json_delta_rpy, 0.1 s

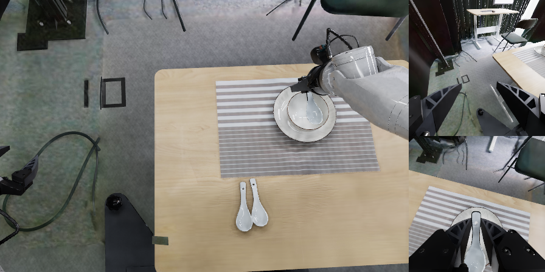R 535 -277 137, 39 10 -91, 26 -97 0, 16. L 350 416 229, 74 -30 -61, -37 -93 2, 80. Camera 109 16 1033, 32 -1 -95, -5 -100 0

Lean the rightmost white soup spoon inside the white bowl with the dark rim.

{"right": {"position": {"x": 1.5, "y": 0.5, "z": -2.7}, "rotation": {"roll": 0.4, "pitch": -1.6, "yaw": 0.0}, "grip": 0.00}}
